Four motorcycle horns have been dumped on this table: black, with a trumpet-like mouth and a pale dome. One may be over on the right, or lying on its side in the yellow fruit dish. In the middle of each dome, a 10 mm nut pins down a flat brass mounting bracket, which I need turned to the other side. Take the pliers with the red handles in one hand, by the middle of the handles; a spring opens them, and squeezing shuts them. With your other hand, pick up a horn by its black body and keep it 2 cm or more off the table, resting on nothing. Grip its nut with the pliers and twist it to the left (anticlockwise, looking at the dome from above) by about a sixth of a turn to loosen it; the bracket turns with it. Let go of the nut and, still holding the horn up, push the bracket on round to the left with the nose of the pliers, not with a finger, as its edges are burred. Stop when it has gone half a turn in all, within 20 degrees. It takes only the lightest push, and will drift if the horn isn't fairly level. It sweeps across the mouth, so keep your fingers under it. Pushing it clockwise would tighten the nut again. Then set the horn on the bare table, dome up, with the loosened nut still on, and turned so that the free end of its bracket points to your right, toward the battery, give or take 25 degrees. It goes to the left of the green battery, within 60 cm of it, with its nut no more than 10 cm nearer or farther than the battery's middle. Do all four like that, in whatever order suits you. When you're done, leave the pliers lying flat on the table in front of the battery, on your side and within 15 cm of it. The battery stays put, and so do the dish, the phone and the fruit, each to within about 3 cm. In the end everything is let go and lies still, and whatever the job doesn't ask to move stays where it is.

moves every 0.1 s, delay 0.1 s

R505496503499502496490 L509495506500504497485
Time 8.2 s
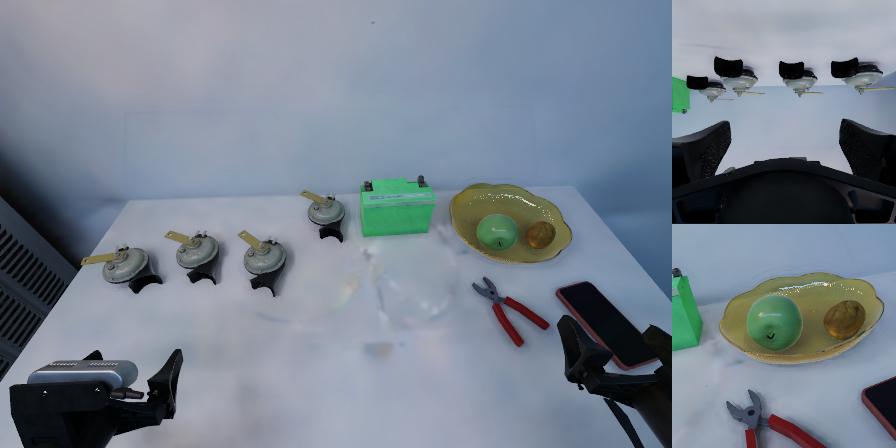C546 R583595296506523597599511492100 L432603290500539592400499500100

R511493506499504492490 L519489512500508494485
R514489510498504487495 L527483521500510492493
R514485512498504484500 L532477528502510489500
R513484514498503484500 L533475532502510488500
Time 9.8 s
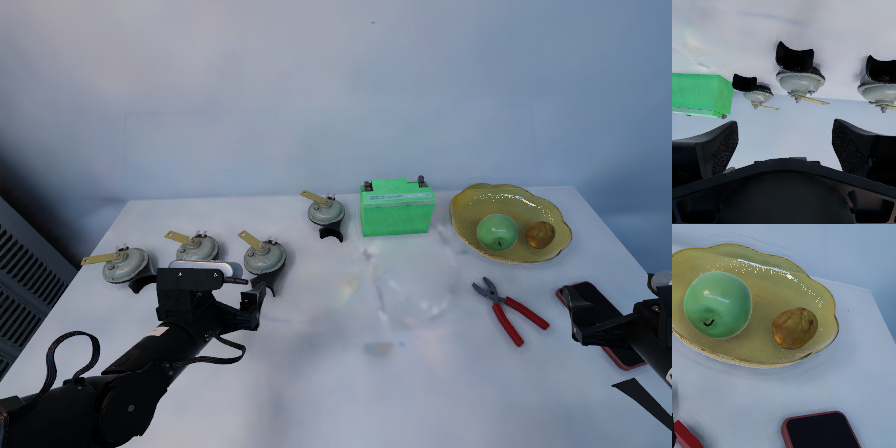C546 R591595310515539591595469498091 L459607318520548585402512516086

R495511512493491499500 L515510524502497505500
R493514510492491500500 L516510524502498505500
R494518509491491501500 L520512526501499505500
R494521510490490502500 L525515530501499506500
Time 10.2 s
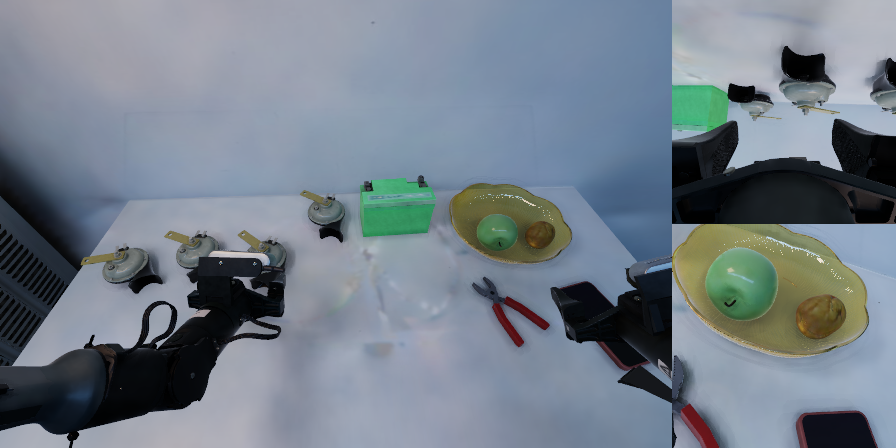C546 R589600314506547588594468510091 L465612326515550585401506514086

R495515507493492502500 L519509522502499504500
R494515505493492503500 L520507523502500502500
R494518504492492504500 L523506527501501501500
R493522503490491506500 L528507532500502501500
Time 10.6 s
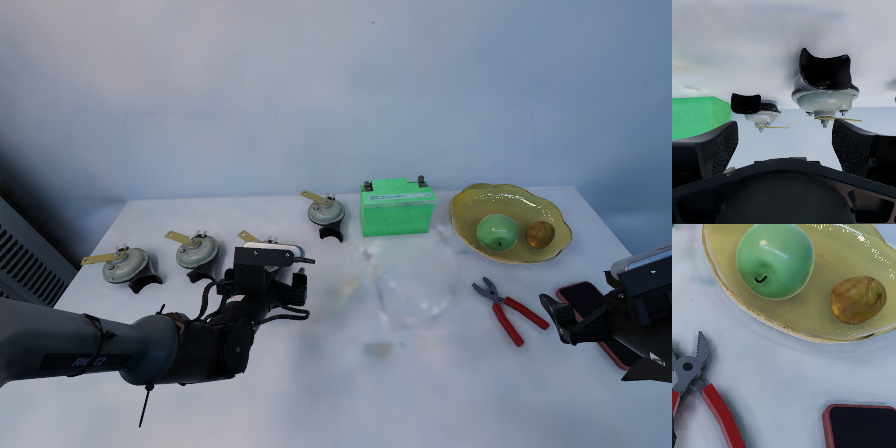C546 R587606315497556583593471522091 L472617334513551585401501514086

R494516502493492504500 L521505524
R494515501493493505500 L520508523499502501500
R493518499492492507500 L521511526498502500500
R492519498491492508500 L524511529
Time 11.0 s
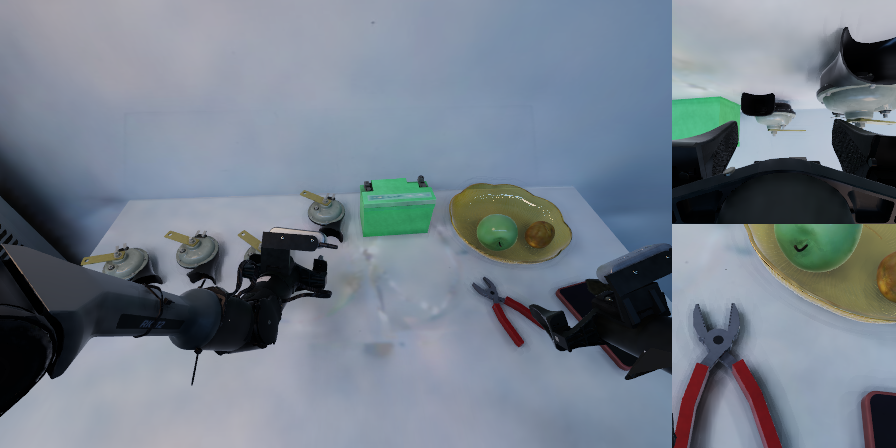C546 R585613315487563576592479533091 L480620342515552584402500517086

R493515498493493506500 L519508523498502500500
R494512497494494506500 L516508520
R495511497495495506500 L513508518
R495510497495496506500 L511508518499501500500
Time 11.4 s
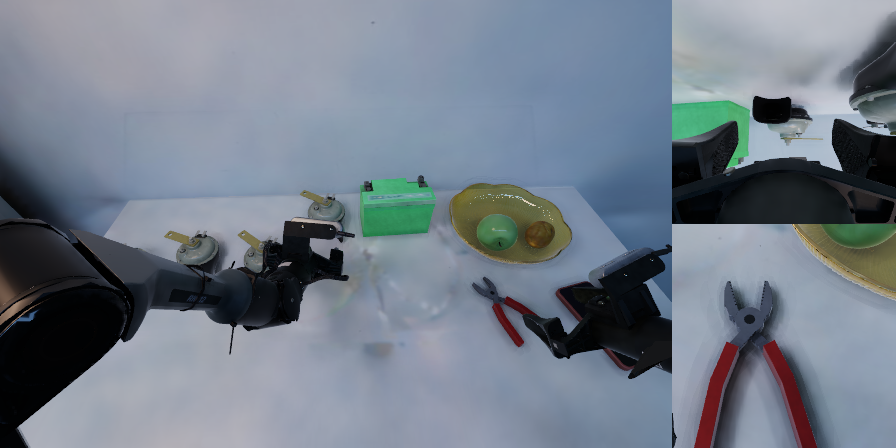C546 R583618314478568570591488541091 L487623350517553583402501520086

R496508498496497505500 L509506515
R497507498496497504500 L507505513
R497506498497498503500 L507504510500501500500
R497505499497498503500 L506503509
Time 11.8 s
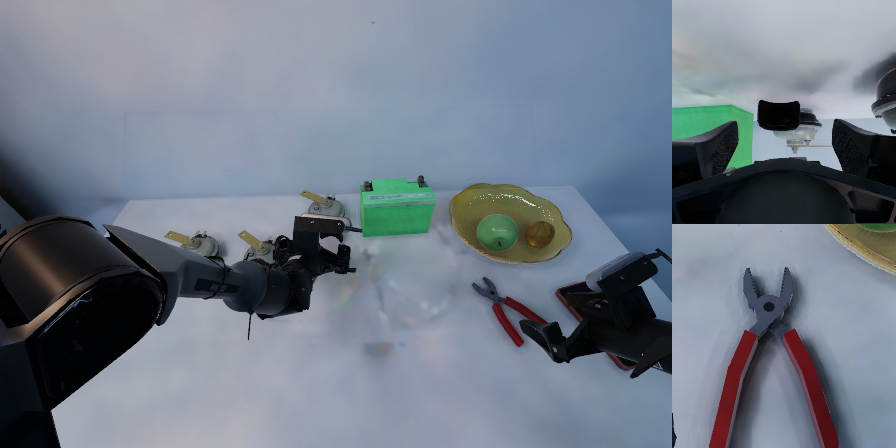C546 R581620313472570566590494544091 L490626354518554582402502520086

R498505499498498503500 L505503509
R498505499498498503500 L506502509500501500500
R498505499498498503500 L506502509
R498503499498498502500 L504501507
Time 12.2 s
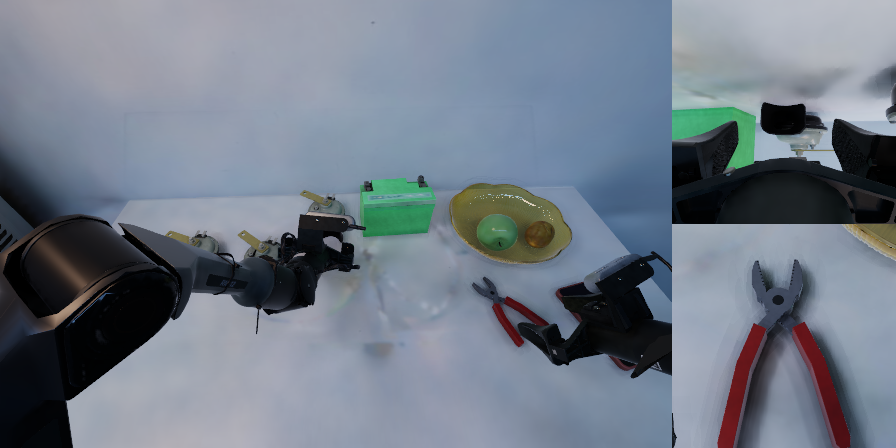C546 R581621313470571564589497545091 L492627356519554582402502521086

R499502500 L502500505
L500499503
L500499503
L500499503
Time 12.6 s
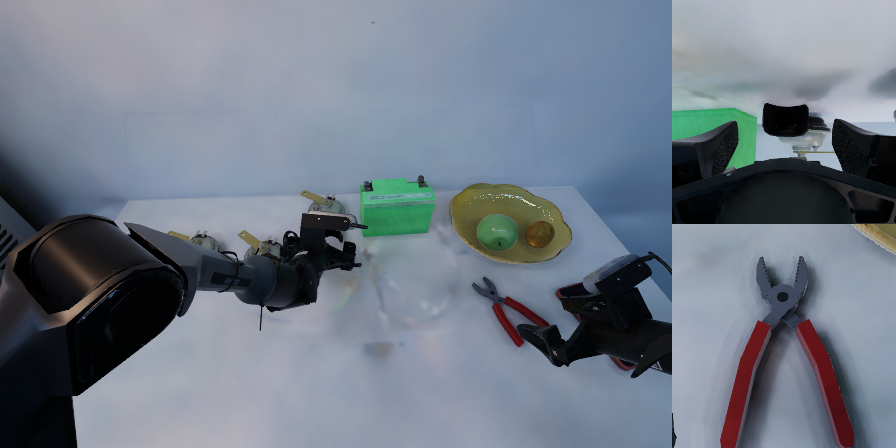C546 R580622313469571563589498546091 L492627357519555582402502521086

L500499502
hold
hold
hold
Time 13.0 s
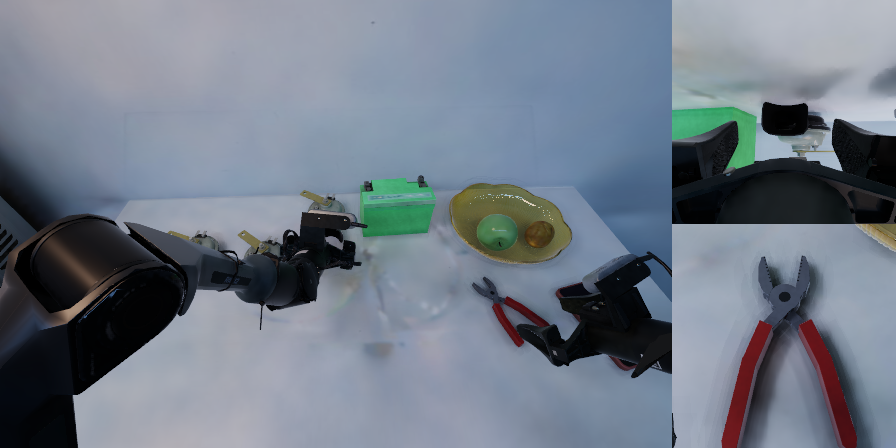C546 R580622313468571563588499547091 L492627358519554582402502521086

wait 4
R497505504501500501500 L502504511500501501500
R495510509502499501500 L504507522
R495509508 L503506519
R494511510503499500500 L502506514
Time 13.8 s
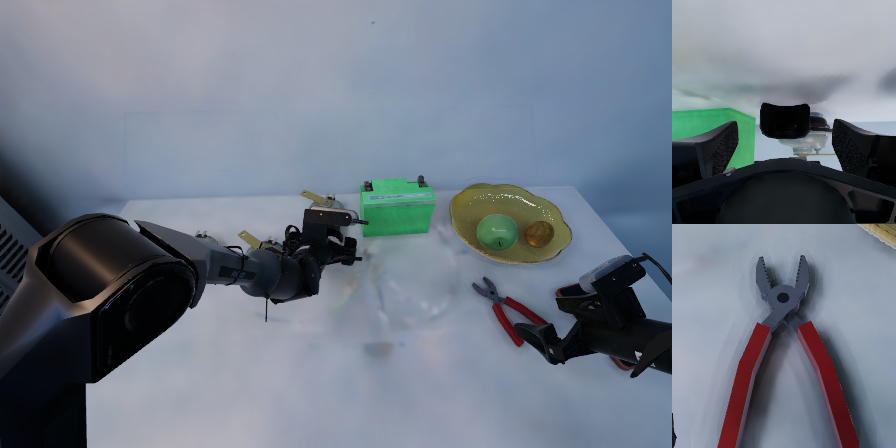C546 R580624314467570563588500547091 L493629362519554582402501522086

R492514510503500501500 L502507511
R492516510 L503507511
R493513508 L502505509500501501500
R495512504 L502505507
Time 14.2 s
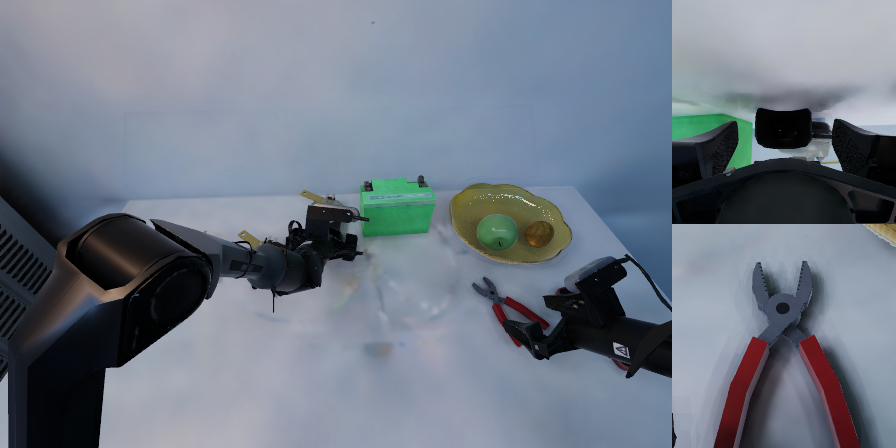C546 R578628318466569564588500547091 L494631366519555582403500522086

R497511501 L502504506
R497510499 L501504505
R497509498 L501504505
R497509498 L501504505
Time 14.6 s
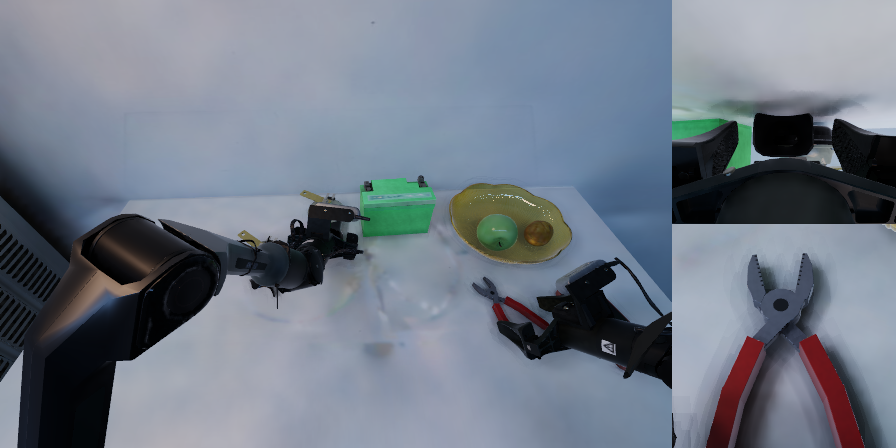C546 R578632319466568565589500547091 L494633368519555581403500523086

R497509498 L501504505
R497507498 L501503503
R497504498 L501501502
R496502498
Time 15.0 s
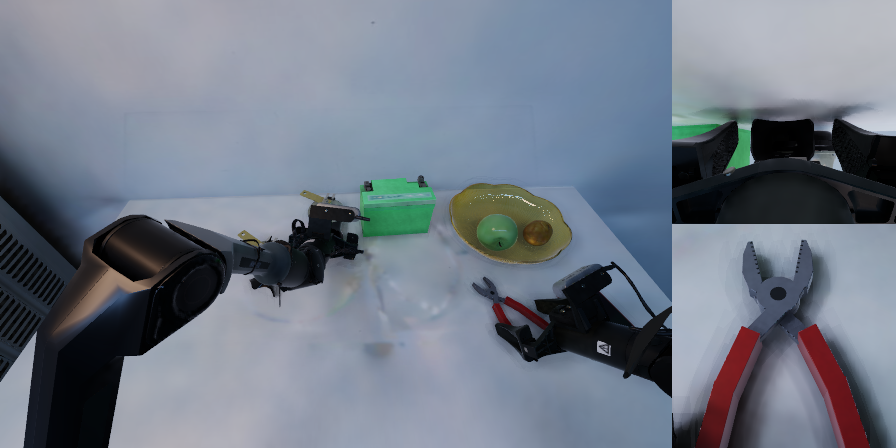C546 R578634319466568565589500546091 L494634369519555581403499523086

R496501497
R497501497
R498501498
hold
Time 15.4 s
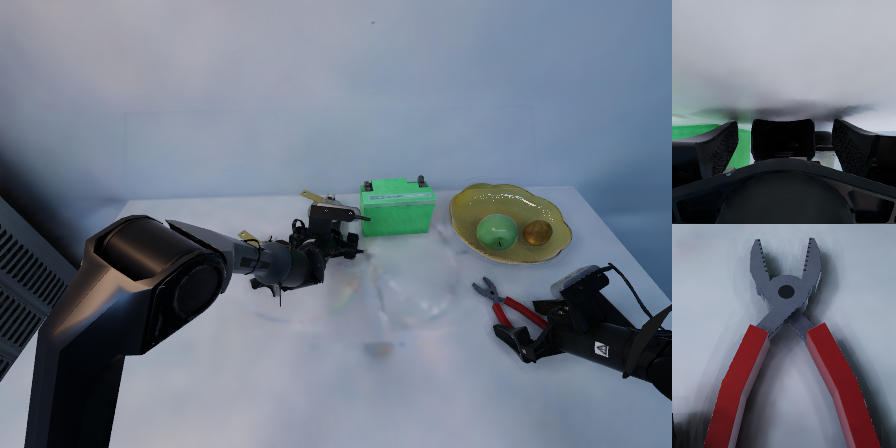C546 R577635319466568564588500547091 L495634369519555581403500523086

hold
hold
R499500499501500501460 L500500500500500500460
R500500500501500501460 L500500500500500500460
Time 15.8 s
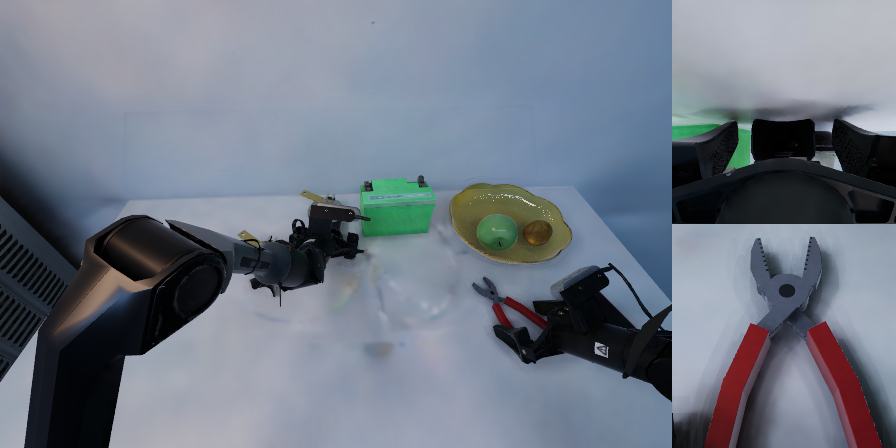C546 R577635319466568565588500547083 L495634369519555581403500523079

R500500500500500500468 L500499500500499500460
R501500500500500500486 L500499500500499500460
R501500500500500500494 L500499500500500500460
L499500500500499499460
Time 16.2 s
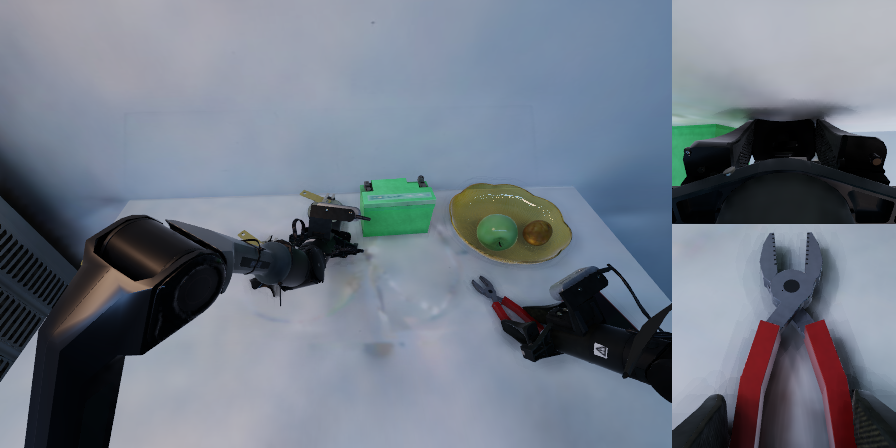C546 R576635319465568565588500548047 L495634369519555581403500523053

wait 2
R501490500 L500494500
R501479500 L499489500
R502465507503500495500 L499481498
R504457514506500490500 L500472495501501500490
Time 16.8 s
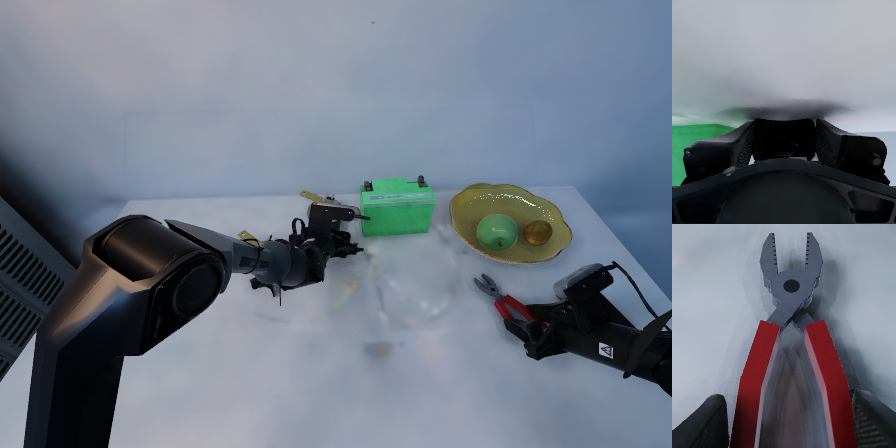C546 R577631318466568565588500547047 L494634369519556581403500523053

R504460521510500484500 L499472485502502500490
R503466525512499481500 L500472478504503499490
R502469526512500479500 L502474473505504499490
R503467528512502478500 L504476470506505499490
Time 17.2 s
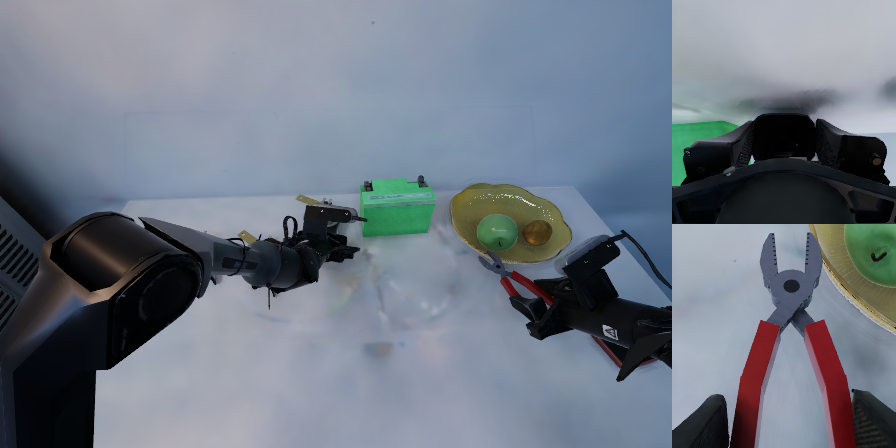C546 R577620324476566571586481547047 L492632362519560577403500524053

R502470523507504479500 L505476470508505499490
R501475518502505482500 L505475471508505498490
R491484507495503488500 L505475472508505497490
R480491499490500493500 L505475472508505497490
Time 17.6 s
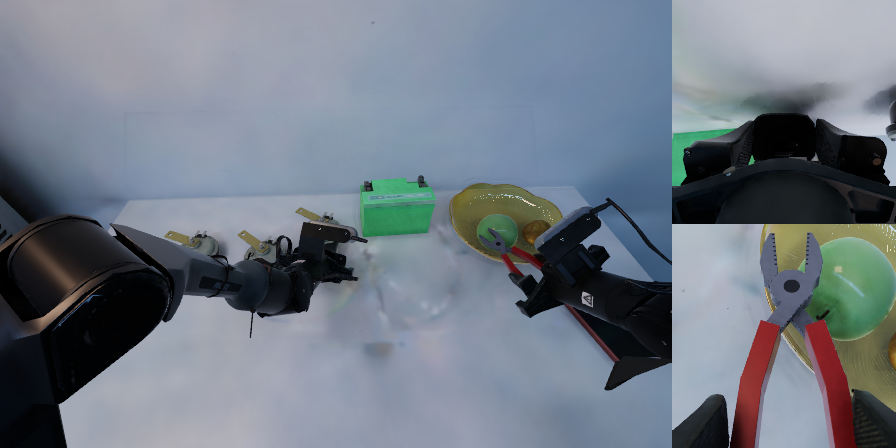C546 R577613331493566575580459544047 L492631349523561575404500529053

R468495492488496500500 L505476475508505497490
R461495489488492504500 L505477478508504498490
R461494488490491506500 L505477483508504498490
R458491488492488508500 L506478484508504497490
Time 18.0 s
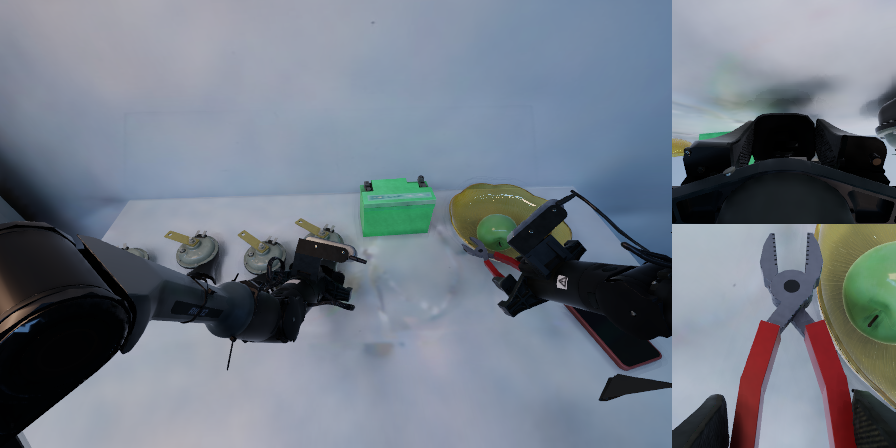C546 R568613328492576564577464553047 L492629339526561574406500533053

R455489487493487509500 L505478483508503497490
R455488488495487510500 L505479483508503497490
R455485487496486510500 L505480482507503497490
R455483486497486510500 L504480482507503496490
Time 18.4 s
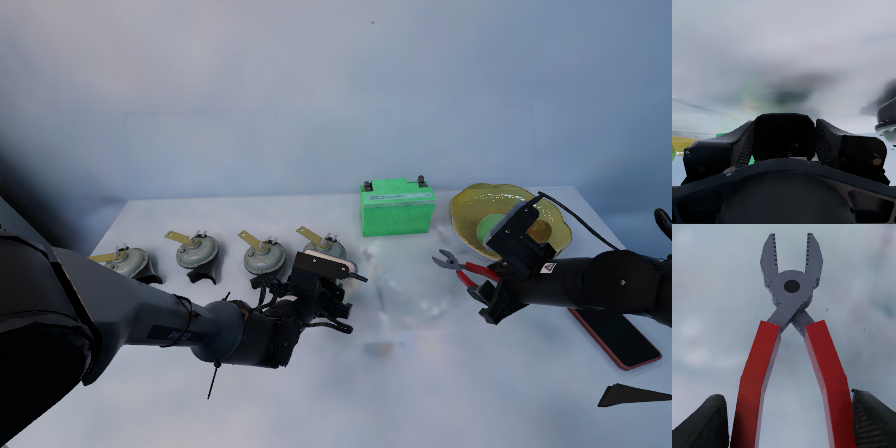C546 R555612323477581554572477565047 L492628331529561574407499537053

R456482486497486510500 L503480483507502496490
R456480486498486511500 L503481482507502496490
R456478485499485512500 L504481482507503497490
R458477485500486512500 L504481483506503497490
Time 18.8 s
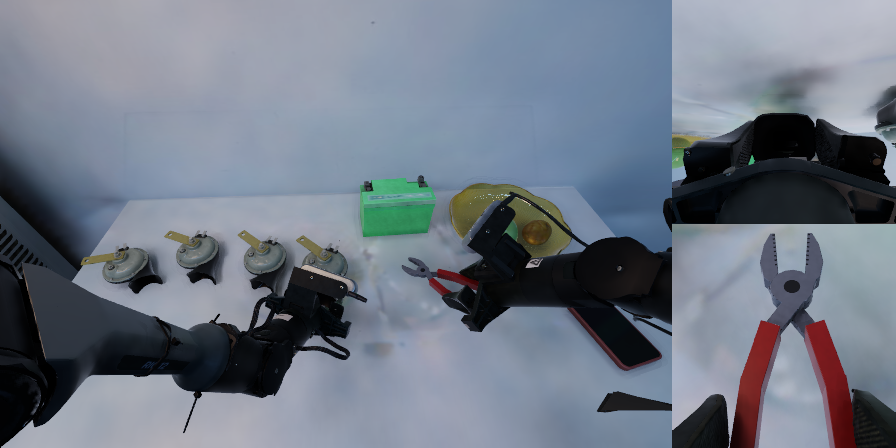C546 R542609318461580546564488576047 L491627323532560573409499541053

R458475484500486512500 L503482482506503496490
R460475485501486512500 L503482483506502496490
R464476486501487511500 L503483485507502496490
R471478489502490509500 L504483490506501497490
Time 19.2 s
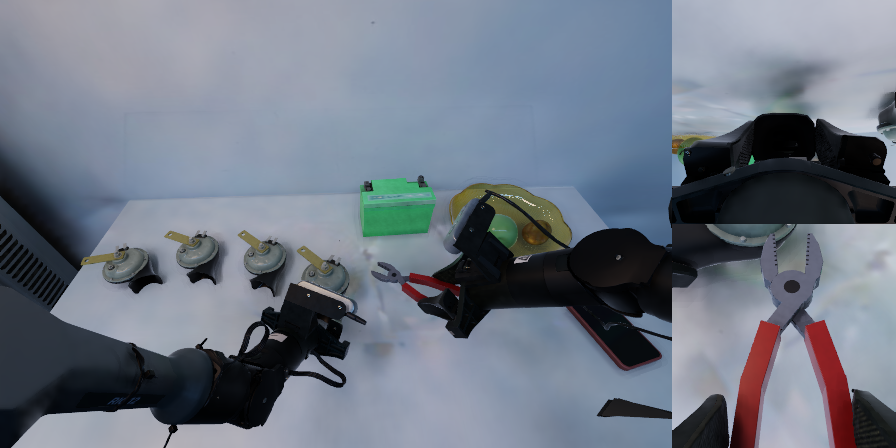C546 R530604313446575538554497584047 L491626315535560572410499544053

R475485494502493507500 L503483492506501497490
R478491498502495505500 L503484493506501497490
R480495500502496504500 L502485494506501497490
R483498503502497503500 L503485496507501497490
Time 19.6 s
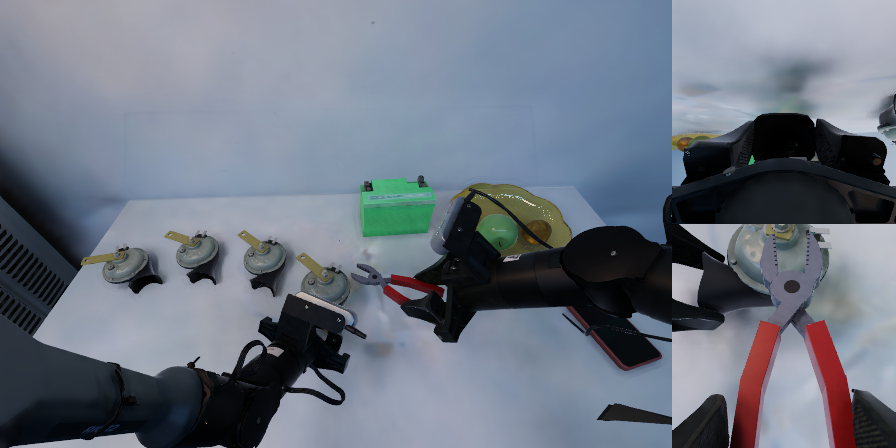C546 R523601311439571534548499588047 L491625310536560571411500545053

R486498504502497502500 L503485498507501497490
R487497504502498502500 L503485498506501497490
R487497503502498502500 L503485498506501497490
R487497503502498503500 L503485498506501497490
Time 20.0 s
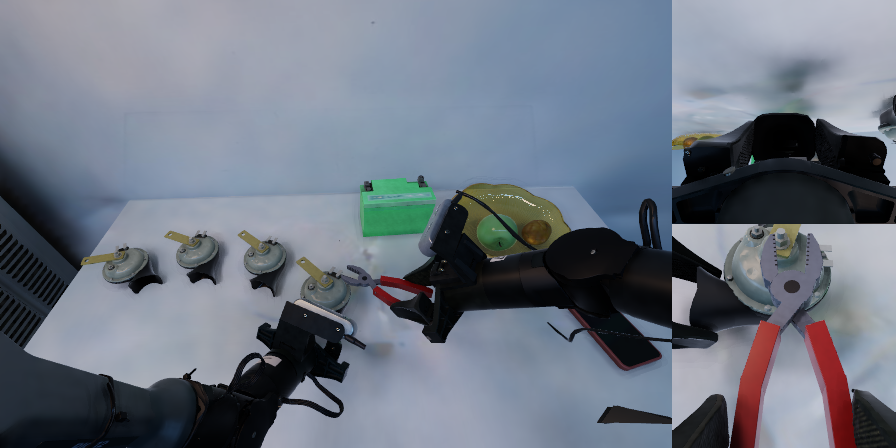C546 R519602311437571533547500588047 L491625308537560571411500546053

R488496503501498503500 L503486499506501497490
R491495502 L503486502506501497490
R493494501 L503486504506500497490
R494494501 L503485505506500497490
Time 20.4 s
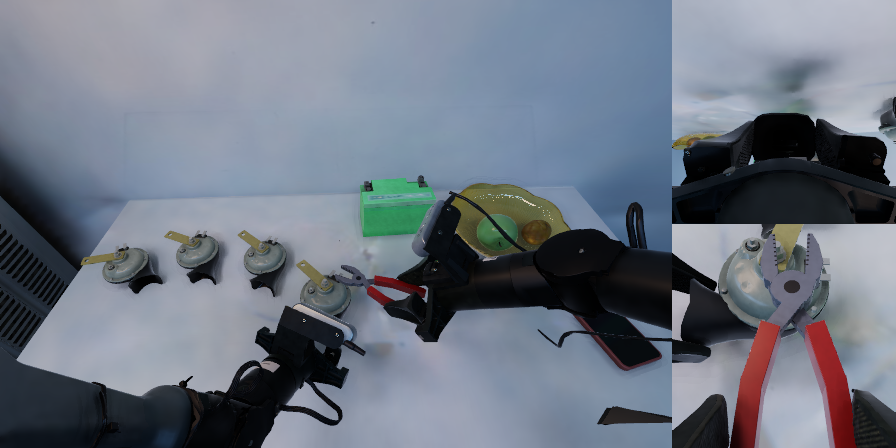C546 R517603312436570533546500589047 L491625306537560571411500546053

R495494501 L503485505506500497490
R495495501 L503486505506500497490
R495495500 L503489504505500498490
R496496500 L502493502503500499490
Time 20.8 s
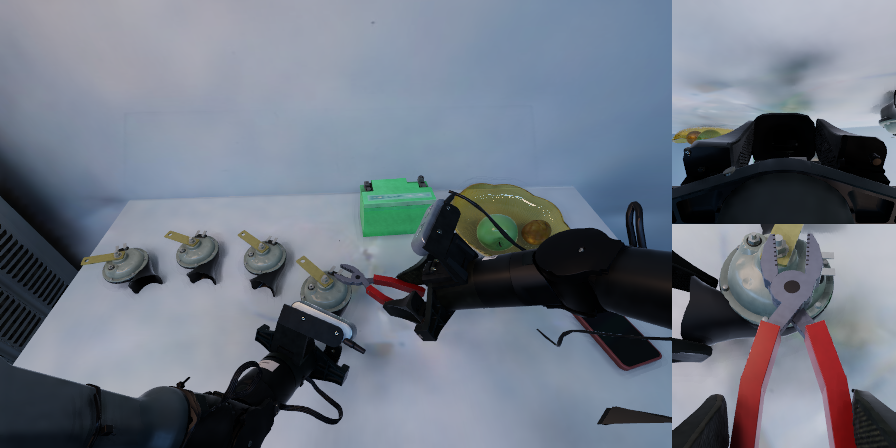C546 R517602312436569533546500589047 L492622307538557573411501546053

R497497500 L501497501
R499498500
hold
hold
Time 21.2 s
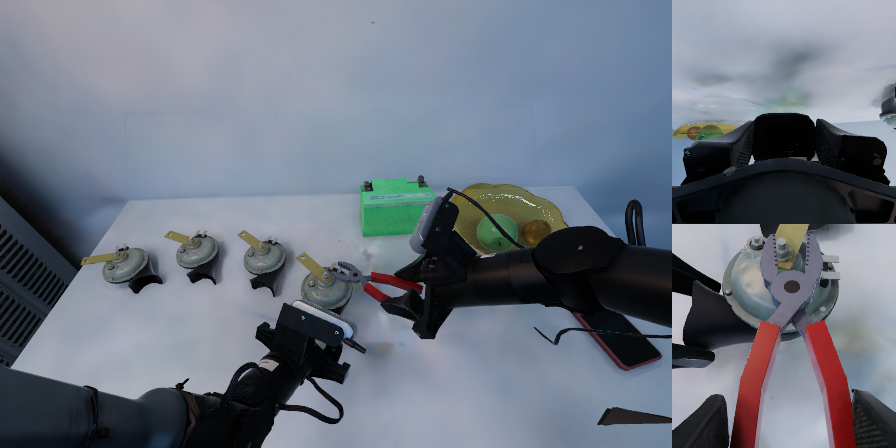C546 R516601313435568533545499589047 L492621307539555574411500546053

hold
R499503499
R498507499
R496512499
R495516498
R498513498
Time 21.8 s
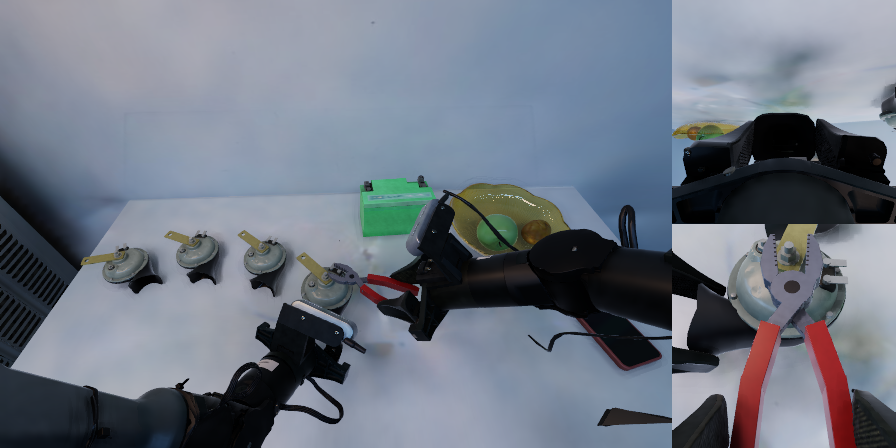C546 R514602312434568533545500589047 L492621307539555574411500546053

R497510500
R495508501
R495507501
R494505503
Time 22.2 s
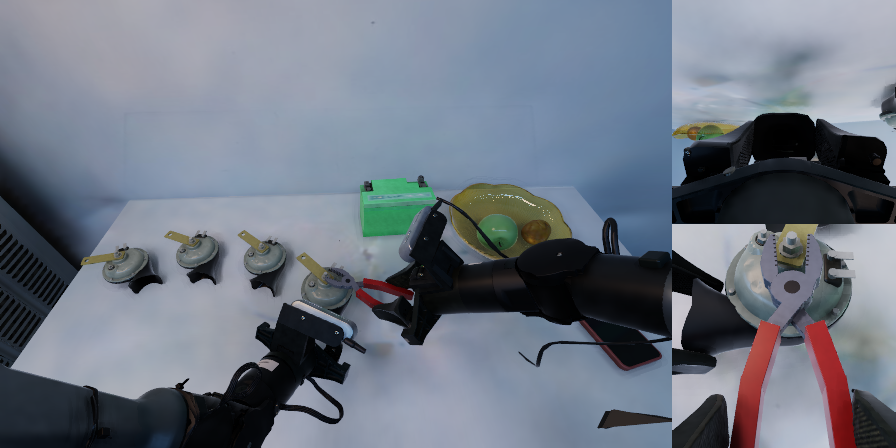C546 R513605313435568533545500589047 L492621307539555574411500546053

R493502505
R493501505
R494500504
R497500503
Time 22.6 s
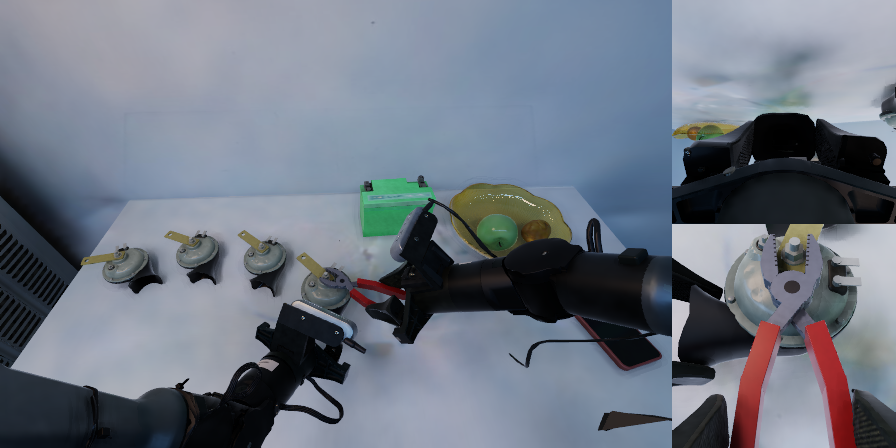C546 R511606314435568533545500589047 L492621307539555574411500546053

hold
hold
hold
hold
R501501501500501499465
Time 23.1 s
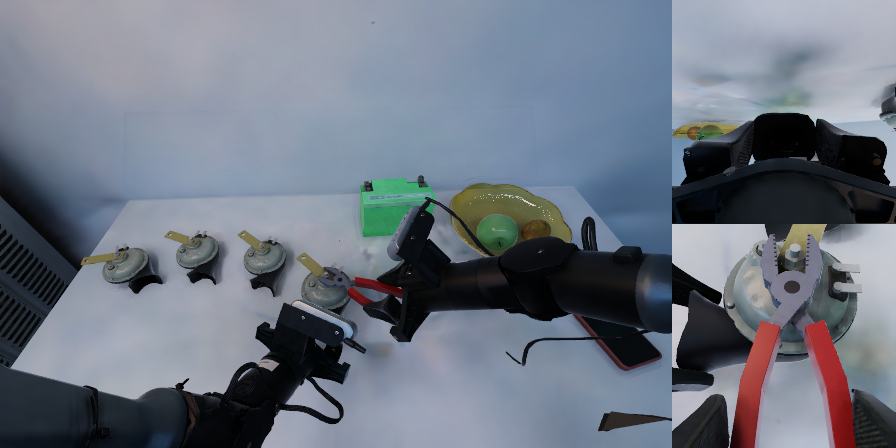C546 R510606314435568533545499589047 L492621307539555574411500546053

R501502501500501499465
R502502504500496500478 L498500500500505500490
R504502506501491500484 L496500500500509500490
R505502508501484500484 L494500498500516500490
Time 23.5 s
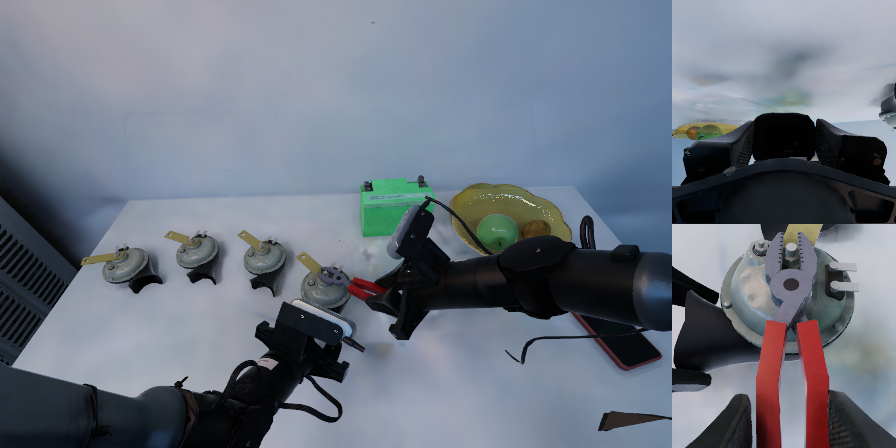C546 R510606315435568533545500589028 L491621308540555574412500547053

R506503509501479500484 L492501496499521499490
R506504510501477499490 L492502496499523499490
R506504509502476499490 L493503495498524499490
R505503504501483499490 L496502494498517499490
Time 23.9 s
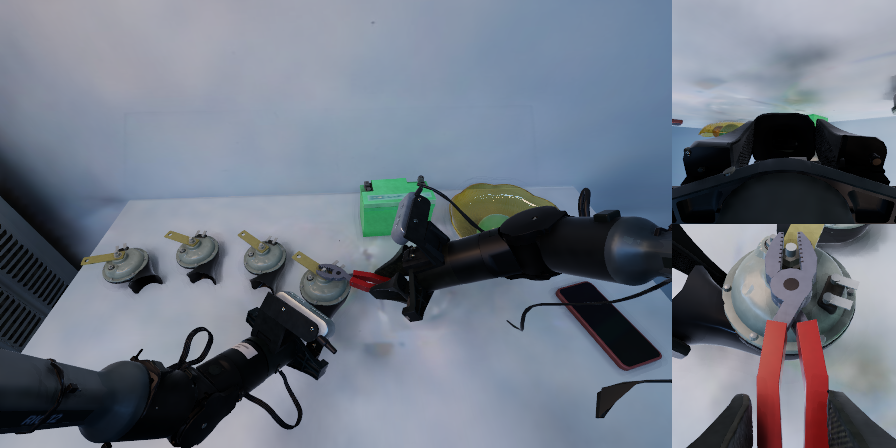C546 R511606320429567520528501596028 L488621310554554564423501564053

R504502503501484500490 L497501494499516499490
R503502504501484500490 L497500496499514499490
R503501505502484500490 L497499497499515499490
R503501502501489500490 L500500497499511499490
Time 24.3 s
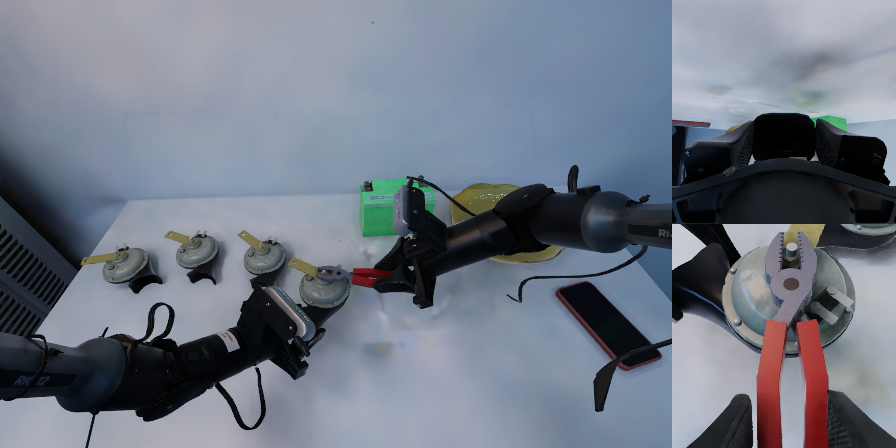C546 R512607322426567508511501599028 L485621310564555554435502576053

R503502502501489500490 L501500498499510499490
R502502503501488500490 L500500499500511498490
R502501505501487500490 L499499500500512498490
R502501503501488500490 L500499498499512498490
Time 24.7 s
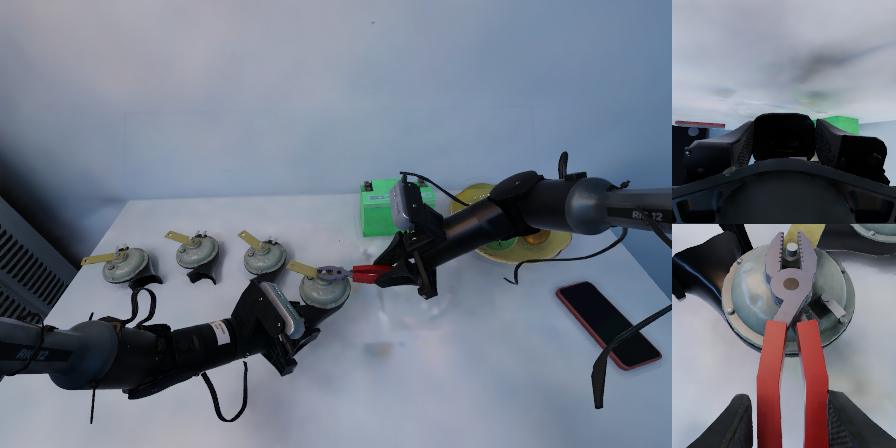C546 R512607324425566500501501600028 L483621310570555546443503582053

R503501500501491500490 L502499497499508498490
R503502498500495500490 L503499497499505498490
R502501497500497500490 L504499497499503498490
R502501497 L504499498
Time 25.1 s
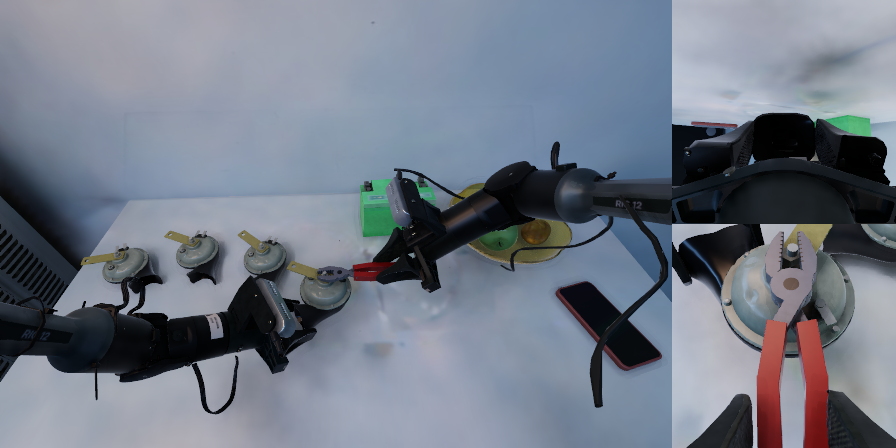C546 R512607325425566495493500600028 L483621311573555541450504586053

R501501498 L504498498
R501501498 L504498498
R501501498 L503498498
R500501498 L503498499
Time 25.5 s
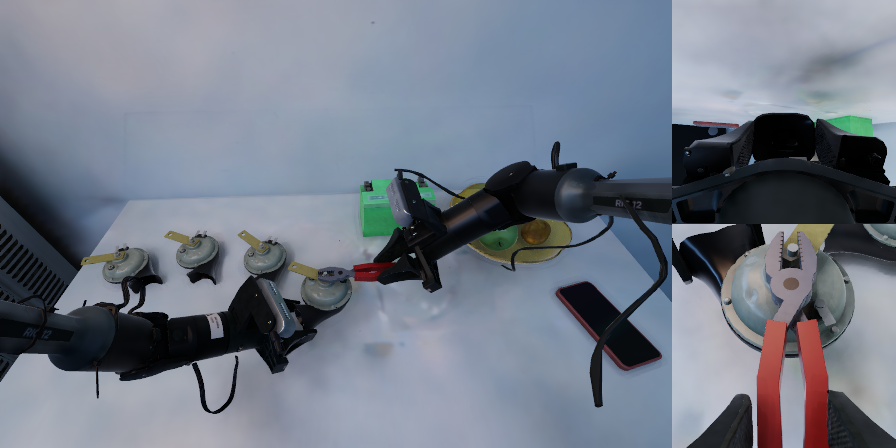C546 R513607325425566494492500600028 L483621310574554540450504587053

L502498499
L502499500
L502499500
hold
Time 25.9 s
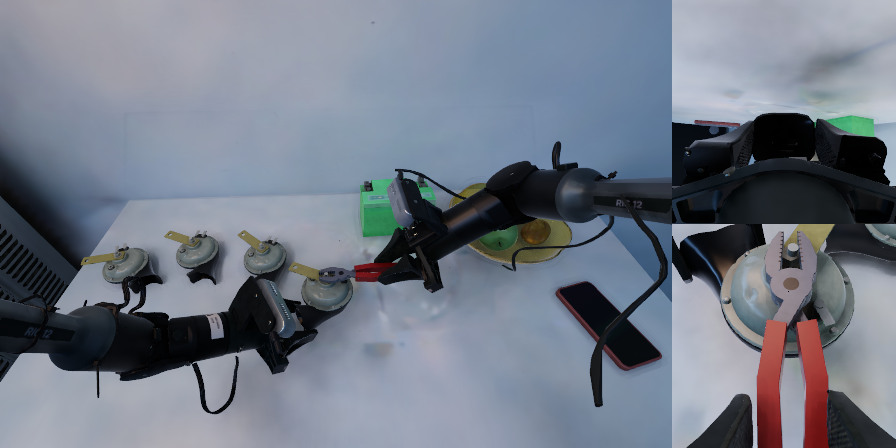C546 R513607325425566494492500600028 L483621310574554539451505587053

hold
hold
R500495499500500502521
R500489499500500504521
R498482500498505502513
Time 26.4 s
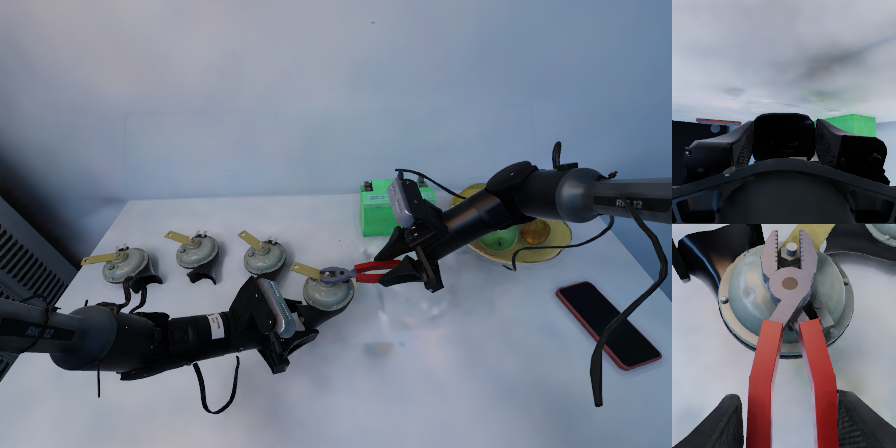C546 R513607325425566494491499600042 L484620310576552539452505587053

R496475502495512500500 L495504501500498503490
R495475504494518495500 L494505501499498503490
R495479506494521490500 L495505501499498503490
R495483507494522487500 L495504501499498502490
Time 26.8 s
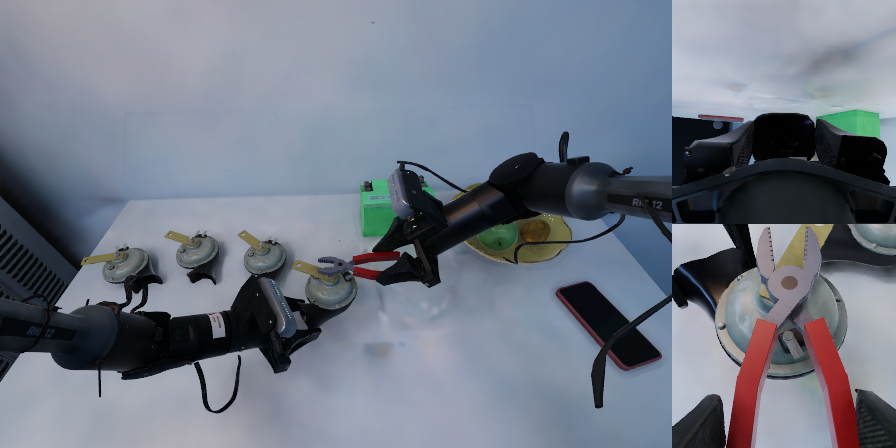C546 R512603325427568498501504600050 L485620310576552539452505588053

R496485509495523486500 L496503500
R497485509495523487500 L498501500
R497485510495523487500 L498501500
R496486509495522487500 L498501500
